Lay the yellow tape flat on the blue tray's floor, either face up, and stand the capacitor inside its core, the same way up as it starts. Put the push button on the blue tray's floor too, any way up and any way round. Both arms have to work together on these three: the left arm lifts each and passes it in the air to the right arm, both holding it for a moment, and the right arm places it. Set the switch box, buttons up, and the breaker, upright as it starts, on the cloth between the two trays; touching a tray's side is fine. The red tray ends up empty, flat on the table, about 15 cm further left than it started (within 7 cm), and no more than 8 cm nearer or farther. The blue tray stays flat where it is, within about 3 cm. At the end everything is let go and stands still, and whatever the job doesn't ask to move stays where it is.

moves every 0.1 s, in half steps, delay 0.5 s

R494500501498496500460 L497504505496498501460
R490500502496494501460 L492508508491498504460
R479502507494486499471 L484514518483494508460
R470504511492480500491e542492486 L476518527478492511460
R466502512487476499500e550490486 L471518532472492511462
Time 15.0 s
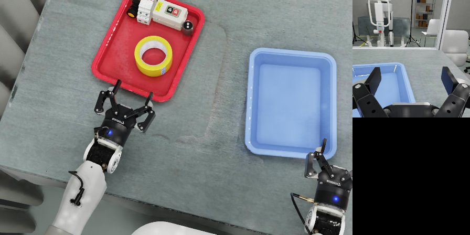C575 R605759306531503595595495469088e557754196 L478765344538499593407506538089e433755234

R464502511485474497500 L467520535468490512477
R462500511489474497500 L468518537470490513493
R462500513489472497500 L470520536470492511500
R462502513487472497500 L468522537467490510500
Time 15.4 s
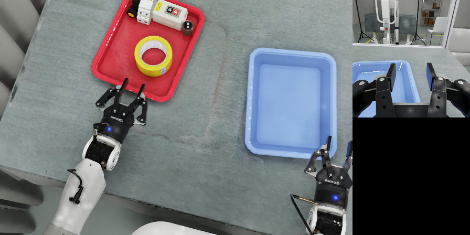C575 R602760307524506597597494476048e560754196 L475769346535511593406505534038e433755235

R464500515489474497500 L468522539467490510500
R463500515489474497500 L468520539469492509500
R462502513488474495500 L466520539467490510500
R462500513488474493500 L468522539467490510500
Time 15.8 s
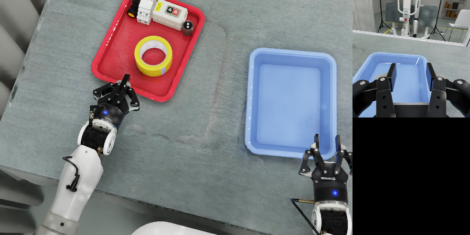C575 R594761309506516599600492496048e568752195 L469775352526537589404503527004e433754243

R464500513488472495500e560476518 L471518540469492508500
R466500514490474494500e566472519 L472518536468492506500
R476502510492478492500 L475514533474494504500
R478500510495484495500 L484508527481496505500
